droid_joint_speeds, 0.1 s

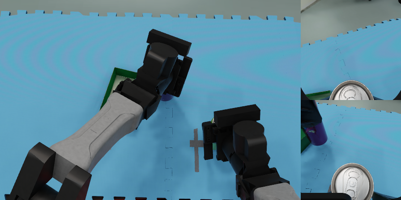R joints 12 93 36 18 1 0, 370 -171 98, 76 15 -63, 21 -98 1, 74. L joints -30 128 97 -6 -6 -4, 520 -30 143, 73 -30 -61, -38 -92 0, 55. Camera 121 3 918, 39 1 -92, 2 -100 0

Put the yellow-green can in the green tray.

[0.00, -0.04, 0.00, -0.03, 0.01, 0.00, 0.00, -0.01, 0.03, 0.04, -0.04, -0.02, -0.01, 0.45]
